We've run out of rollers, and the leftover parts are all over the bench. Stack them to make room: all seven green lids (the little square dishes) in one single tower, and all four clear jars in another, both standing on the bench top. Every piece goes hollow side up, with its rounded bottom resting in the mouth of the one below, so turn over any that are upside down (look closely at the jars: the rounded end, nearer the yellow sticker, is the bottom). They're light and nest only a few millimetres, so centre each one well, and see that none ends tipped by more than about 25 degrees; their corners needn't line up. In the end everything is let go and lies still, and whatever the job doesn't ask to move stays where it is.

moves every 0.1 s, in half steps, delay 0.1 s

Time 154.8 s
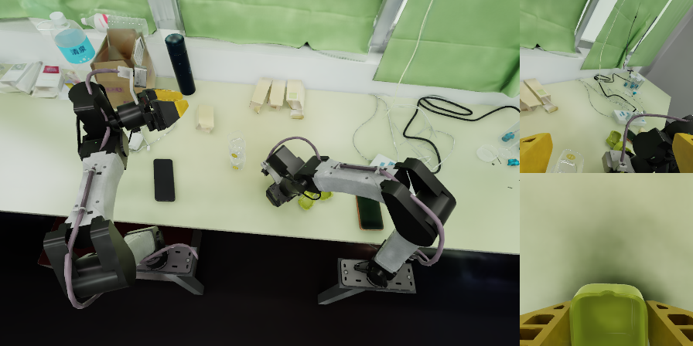C562 R519713346481595526576498565044 L456630369589495545535446424079

R502508498
R502504500
hold
hold
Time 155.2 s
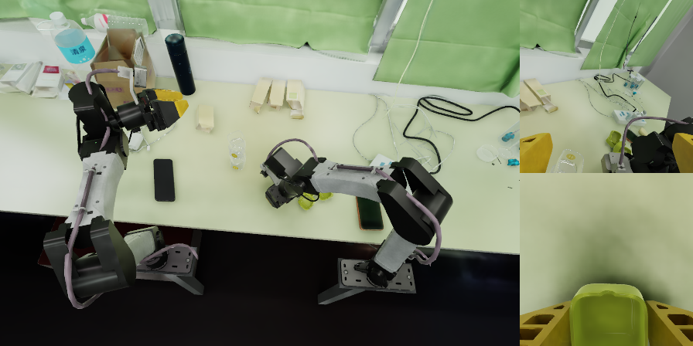C562 R519714345482595527577496564044 L456630369589495545535446424079

hold
R502502500498500500535
R500502500498500500535
R500500500498500500520
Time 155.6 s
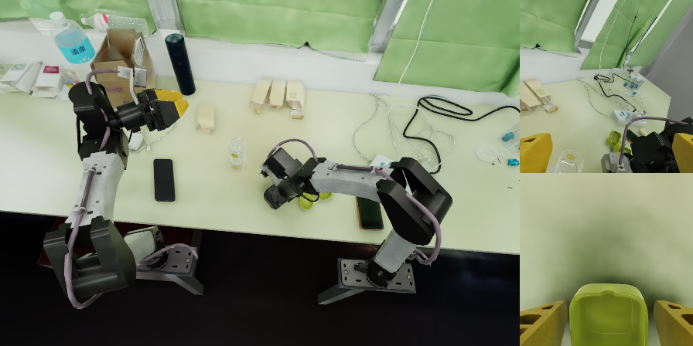C562 R519714345483595527577496564067 L456630369589495545535446424079

hold
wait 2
R500480500
R500464500
R494438506
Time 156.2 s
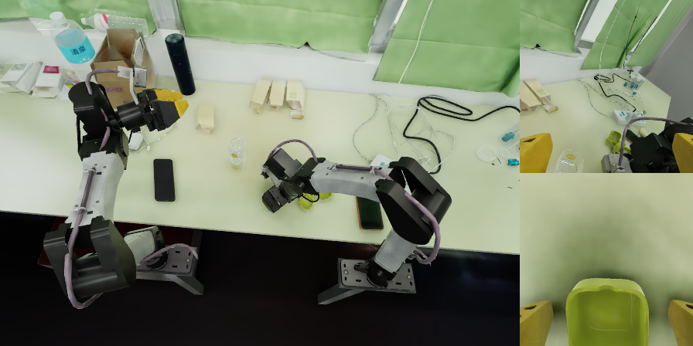C562 R521715344485596525577495564078 L456630369589495545535446424079

R483408517508500508500
R477402521510488507500
R477410521512476505500
R487432515510462497500
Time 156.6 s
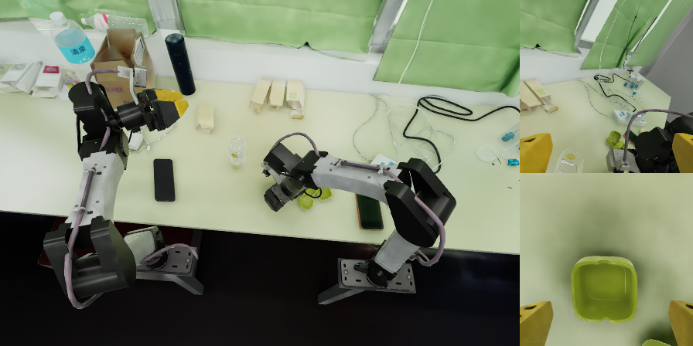C562 R522708343489597522576494565078 L456630369589495545535446424079

R495442510508454494500
R496448508508450492500
R496452508508446492500
R500456506507446490500
